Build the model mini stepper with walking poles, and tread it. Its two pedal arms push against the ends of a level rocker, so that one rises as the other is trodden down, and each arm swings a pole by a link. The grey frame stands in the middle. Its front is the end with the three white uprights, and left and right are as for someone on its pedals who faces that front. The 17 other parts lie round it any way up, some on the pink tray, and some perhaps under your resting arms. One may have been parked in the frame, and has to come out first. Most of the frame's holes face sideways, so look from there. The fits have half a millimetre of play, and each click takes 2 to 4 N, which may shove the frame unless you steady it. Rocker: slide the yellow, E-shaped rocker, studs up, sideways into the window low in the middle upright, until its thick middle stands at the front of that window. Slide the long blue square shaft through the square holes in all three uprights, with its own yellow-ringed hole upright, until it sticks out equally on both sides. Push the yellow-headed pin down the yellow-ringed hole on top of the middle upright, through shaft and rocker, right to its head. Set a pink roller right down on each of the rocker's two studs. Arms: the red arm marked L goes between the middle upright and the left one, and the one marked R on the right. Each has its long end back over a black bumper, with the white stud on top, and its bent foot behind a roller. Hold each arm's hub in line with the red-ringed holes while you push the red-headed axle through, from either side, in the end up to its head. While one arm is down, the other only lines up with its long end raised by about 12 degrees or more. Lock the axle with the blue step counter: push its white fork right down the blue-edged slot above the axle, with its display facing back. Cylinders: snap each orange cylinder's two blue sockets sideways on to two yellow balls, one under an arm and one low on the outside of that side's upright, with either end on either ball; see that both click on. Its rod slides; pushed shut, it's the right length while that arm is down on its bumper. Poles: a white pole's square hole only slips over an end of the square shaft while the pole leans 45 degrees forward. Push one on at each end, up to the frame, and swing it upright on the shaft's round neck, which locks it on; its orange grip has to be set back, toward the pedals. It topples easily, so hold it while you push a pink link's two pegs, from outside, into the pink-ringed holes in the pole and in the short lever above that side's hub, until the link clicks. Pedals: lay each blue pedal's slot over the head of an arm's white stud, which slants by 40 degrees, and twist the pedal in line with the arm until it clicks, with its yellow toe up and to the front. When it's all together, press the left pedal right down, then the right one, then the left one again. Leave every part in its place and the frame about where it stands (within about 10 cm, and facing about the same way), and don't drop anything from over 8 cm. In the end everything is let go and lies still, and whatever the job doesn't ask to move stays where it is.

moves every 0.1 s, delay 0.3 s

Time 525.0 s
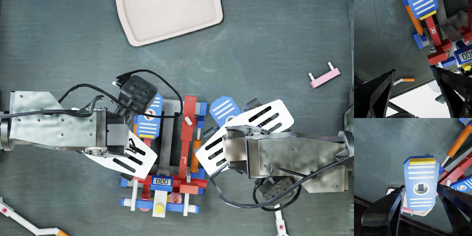C588 R525673254503599517417512446044 L472675239496599484587495451054

R477498498 L470490480501515500500
R481498499 L468491482502516500500
R483498499 L465491483502517499500
R486496499 L469493485502515499500
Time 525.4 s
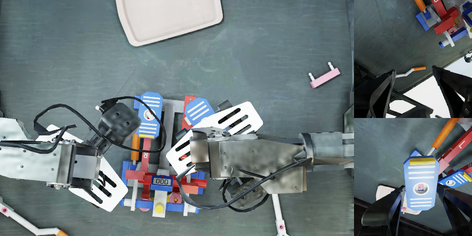C588 R515675253504599517417512446044 L462669231495599486576495436054

R490498499 L468494487502516500500
R492500500 L465495488502517500500
R494499500 L470496490502515500500
R496503501500499503490 L467496491502516500500
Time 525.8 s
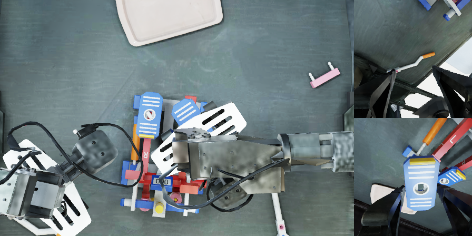C588 R510676253504598517417513446044 L452665226495599489563494423054

R497506502500499503490 L463497493502517500500
R499506503 L470499494502514500500
R500510504 L469501496502516500500
R501516506 L465502498503519500500
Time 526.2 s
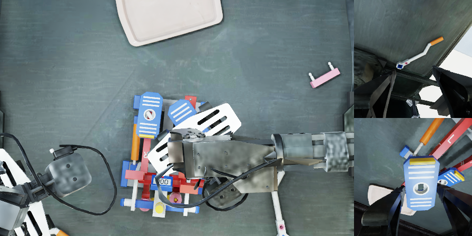C588 R508679253503599517417512445044 L441662223496599491547494412054

R501511505 L473502498503514501500
R501504504 L477508496503515501500
R501498502 L476514496503518501500
R501497502 L478525489503522500500
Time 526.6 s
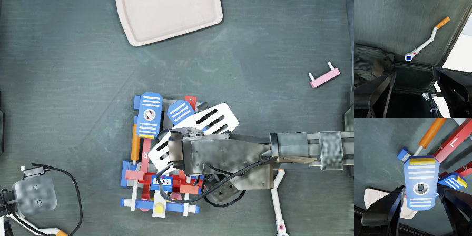C588 R508684253502599517417511445044 L430660221497600492529494405054

R500496502 L484535485503523499500
R500495503 L489540483502522499500
R500496501 L490542483502521499500
R500496502 L493534488503515500500
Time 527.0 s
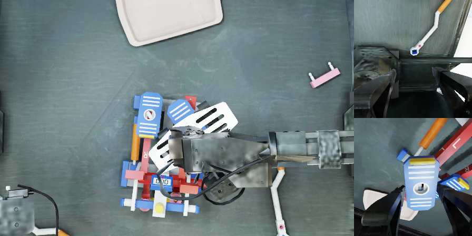C588 R508685254502599517417511445044 L422665219497600495508495400054

R500495501 L491534488503515500500
R500496500 L489538489503517500500
R500497500 L490532491503515501500
R500498499 L488532492503515501500
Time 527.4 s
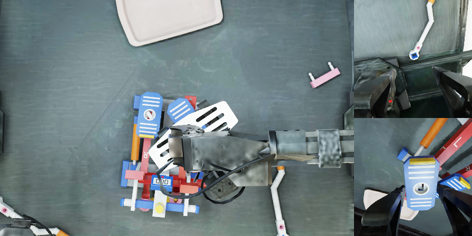C588 R508685254502599517417511445044 L419676214499600496486496401054

L487532494503515500500
L487530494502515500500
L488527496502513500500
L490523498502511500500
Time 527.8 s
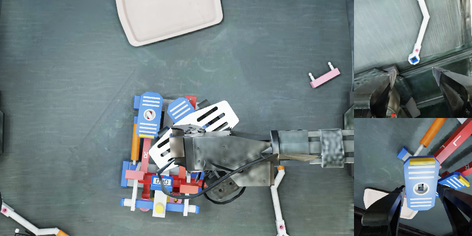C588 R508684254502599517417511445044 L416686210499600497468497405054

L491520499503509500500
L492517500503508500500
L493514500503506500500
L493513501503506501500
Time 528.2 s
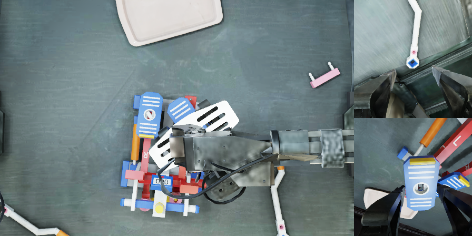C588 R508684254502599517417511445044 L413694208500600497455498411054

L494513502503505501500
L494513502502505501500
L493513502502506501500
L493512502502505501500
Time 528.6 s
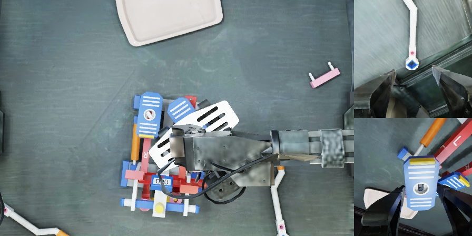C588 R508684254502599517417511445044 L411697208501600498450499414054

L494508501502503501500
L496506502503502501500
L496506502503502501500
L497506502503501501500
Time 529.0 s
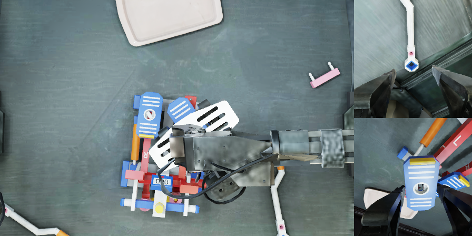C588 R508684254502599517417511445044 L410699208501600497446498416054

L497505502
L498505502
L499503501
hold
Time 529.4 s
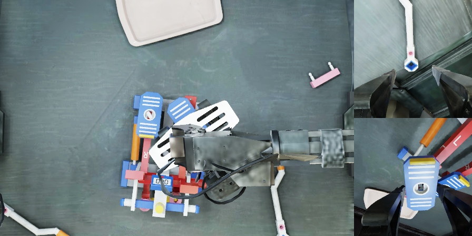C588 R508684254502599517417511445044 L410699208501600498445499417054

hold
hold
hold
R501503501
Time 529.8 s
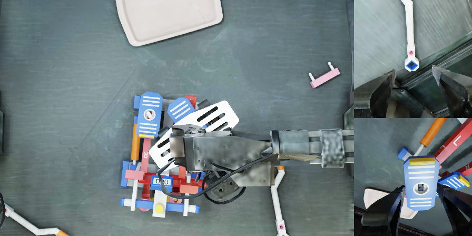C588 R508684254502599517417511445044 L409701208501600500444500417054

R501506501499500500490
R501506501
R501506502
R502507503
R502507502
R501505502
R501504502
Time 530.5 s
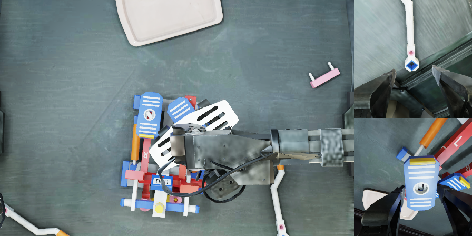C588 R508686254501599516417510445044 L409701208501600500444500417054

R501504502
R502504501
R501503502
R501503501
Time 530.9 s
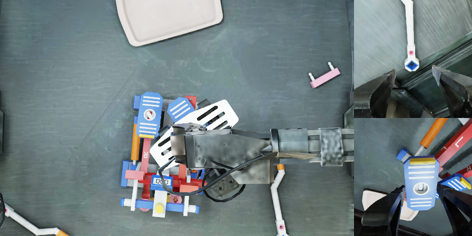C588 R508687255501599516417510445044 L409701208501600500444500417054

R501503501
R501502501
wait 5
R500503501498500500490
R499505501496500501490
R499507502495500501490
R500508501494501501490
R501509501493501501490
R501509501493501500490
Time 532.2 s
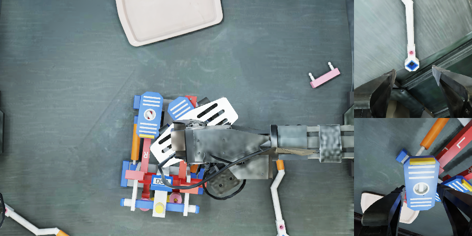C588 R508688255501599513417508444044 L409701208501600500444500417054

R500508501493501501490
R500509501493501501490
R501509501493501501490
R501509501493501501490
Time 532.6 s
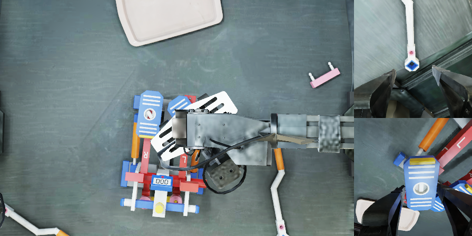C588 R508690256500600506417503444044 L409701208501600500444500417054

R501509501493501500490
R501509501493501500490
R501510500493501500490
R500509500493501501490
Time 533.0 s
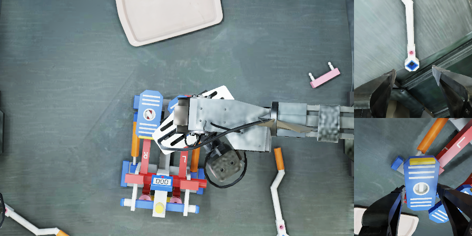C588 R508693256499600498417498444044 L409701208501600500444500417054

R500509500493501501490
R501509500493501500490
R500509499493501500490
R500509499493501500490
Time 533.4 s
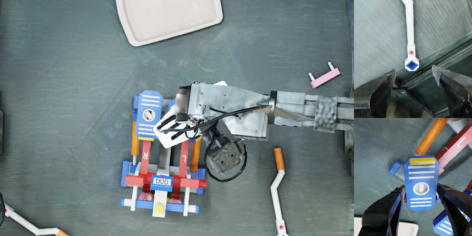C588 R508696256498599489417492444044 L409701208501600500444500417054

R501509500494501500490
R502509501495501501490
R502507501497501500490
R502504501
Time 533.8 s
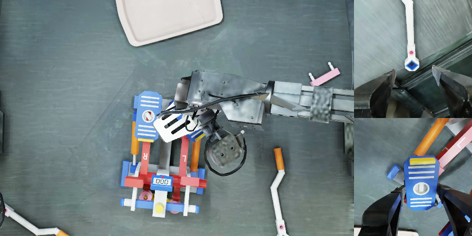C588 R508698256498598482417488445044 L409701208501600500444500417054

R501502501
R502503501
R502503501
R502503501
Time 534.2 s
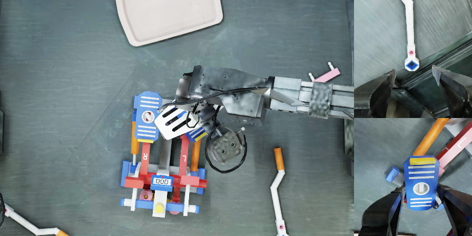C588 R508699256497598478418485445044 L409701208500600500444500417054

R501502501
R501502501
R501502501
R501502500
R501502501
hold
R501502501
R501502501
R501502501
R502502500
R501502500500506498490
R500502500500511497490
R501502501500516496490
R501502501500517496490
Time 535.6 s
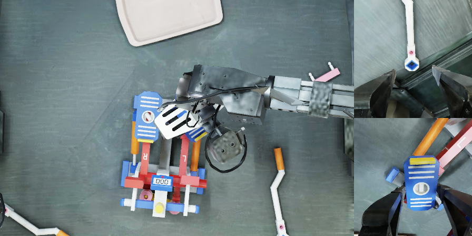C588 R508699256497597478417485446044 L409701208500600500444500417054

R501502501500517496490
R501501500500517496490
R501502500500518496490
R501502500500518496490
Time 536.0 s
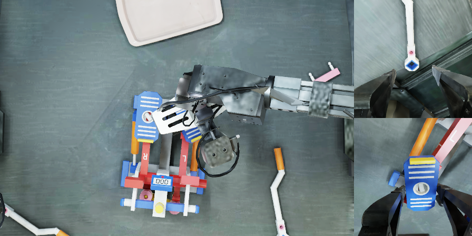C588 R508699256496597478408488463044 L409701208500600500444500417054

R500502501500518496490
R500502500500517496490
R500502500500517496490
R500502499500516496490
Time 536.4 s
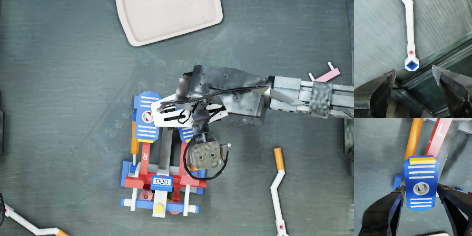C588 R508699256496597478402492482044 L409701208500600500444500417054

R500501499500514497490
R500501499500511497490
R500501500501507498490
R500501500501503499490
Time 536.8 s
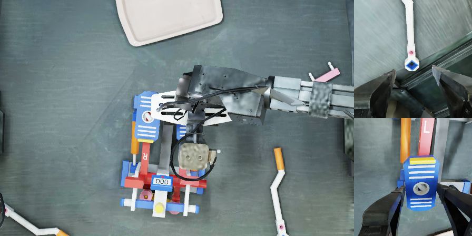C588 R508699256495597478400496506044 L409701208501600500444500417054

hold
hold
hold
hold
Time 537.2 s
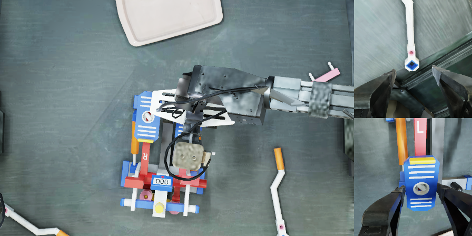C588 R508699256495597478401498513044 L409701208501600500444500417054

hold
R500502501
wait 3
R500501500501500499514 L500512501499500500477
R500501500501500499509 L502524501499500499477
R500501499501500500505 L501529502499500499487
R497496497 L501528502
R497495496 L501523503
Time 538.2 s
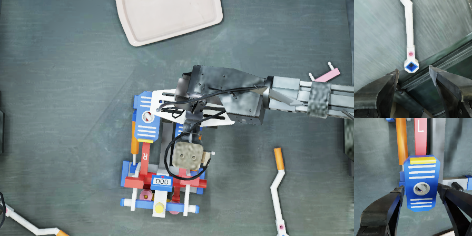C588 R508700256496597478401499513047 L410701208501600499444500417044

R498495496 L501518502
R499487499 L500514503
R498481500 L500511503
R499478502 L500509504
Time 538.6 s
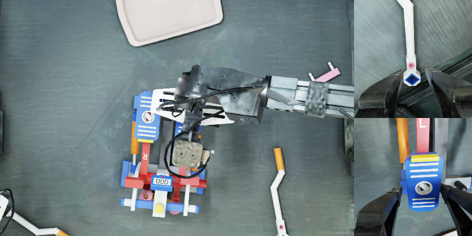C588 R509701257497598479401500514053 L410711208502600498444499417032

R498480503 L500508503
R498483503 L501505503
R497485504 L500503503
R497486505 L500502504
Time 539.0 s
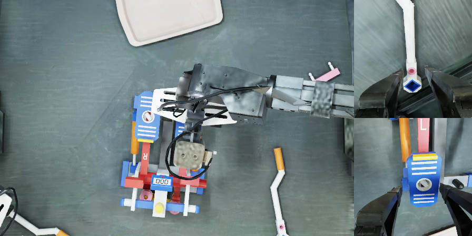C588 R509697257497598479401500513053 L410715208502600498444499417032

R498487506 L500501503
R497486506 L500501503
R497488505 L500501504
R497490504 L500501504
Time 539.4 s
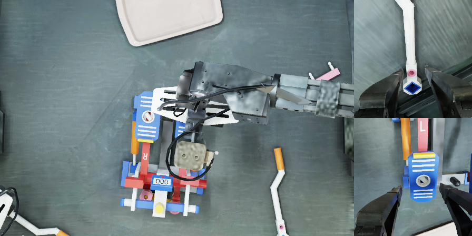C588 R510694257497598479401500513053 L410716208502600498444499417032

R497493503
R497494503
R497494503
R497494503 L500500500500499500475
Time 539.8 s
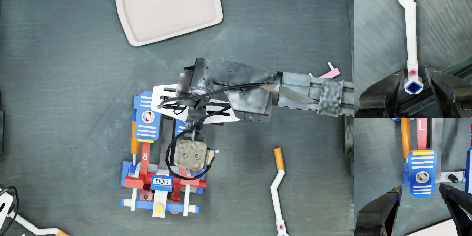C588 R510691257497598479401500513053 L410716208502600498444499417032

R497494503 L500500500500499500475
R497495503 L500500499500500500487
R499498502 L500500500500500500493
L500500499500500500492
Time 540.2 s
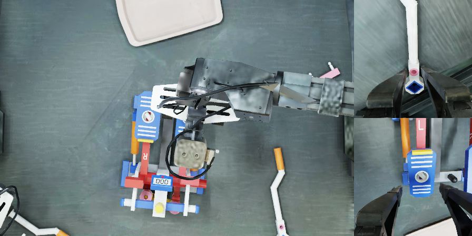C588 R509691258497598479401499513053 L410716209502600498444500417017

L500500499500500500492
hold
hold
hold
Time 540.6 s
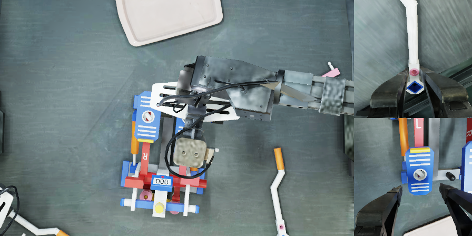C588 R509690258496598479401499514053 L410716209502600498444500417015

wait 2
R499496485498504504500 L500487499
R499493470497508507500 L500475499499500499490
R501495471498506506500 L501476498
R503496465497506507500 L503482495495500497490
R505496461495509508500 L504486493493501496490
R505496461495509508500 L503487492493502496490
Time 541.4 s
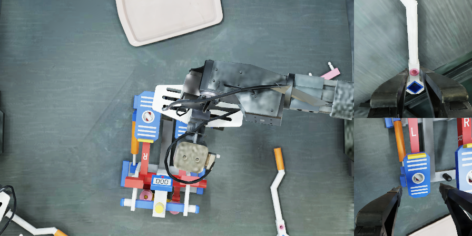C588 R508687255489597478402493520053 L410712209501600499445500417015

R508496460494510507500 L504487492489503494490
R511496460493511508500 L505485490485505492490
R512495461492511508500 L506484489483505490490
R513496463492510507500 L507483490482505489490
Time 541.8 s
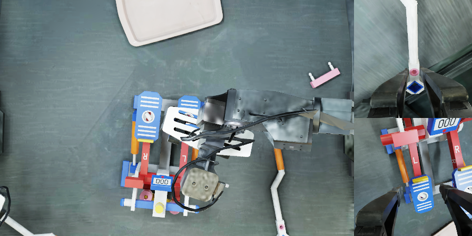C588 R509684243476594475406484531053 L411707208506600492444497417015

R514497467492511507500 L508482489481505488490
R515498467491511507500 L509482488481504487490
R510501466490511507460 L511485481481504487490
R505502465489511507460 L514487475482505488490
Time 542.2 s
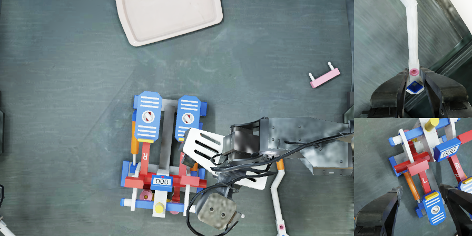C588 R513680231462588471414478546053 L412701204516595472438488423015

R499504466488511507461 L519490469483505488490
R495507467488510507480 L523493467484502488490
R495509475491508505500 L521497473488500491490
R495508476491509505500 L525498477490499489490
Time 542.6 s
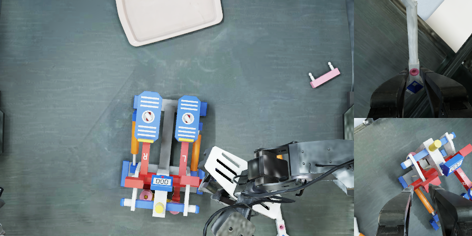C588 R515678221449579467424476560012 L416696197527582450430481431015

R494510475489511505500 L531499478491497486490
R496512478491510503500 L528498483492497488490
R497513480491512503500 L532499488494495486490
R498513480490514504500 L538499492495493483490
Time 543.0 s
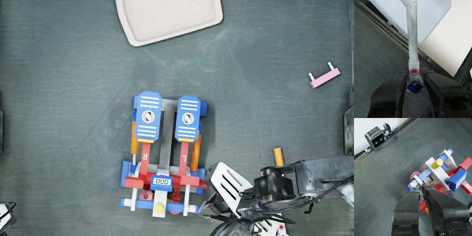C588 R512677212437569464434478572000 L424695187537570439427481434015

R500513485494509503500 L530499496496494487490
R502514487494510503500 L530499502498492486490
R502515490493514504500 L534499505500491483490
R505515492492518505500 L538499511502489481490
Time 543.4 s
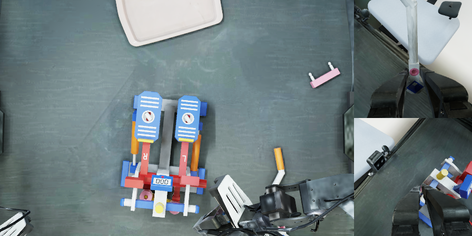C588 R510676205427559465447484584000 L435696182551558437428489432015

R509517494491520504500 L536499515503489481490
R512518502492521504500 L534497518505489480490
R513517507494520505500 L533497522506488480490
R517518512496520505500 L528496524508488481490
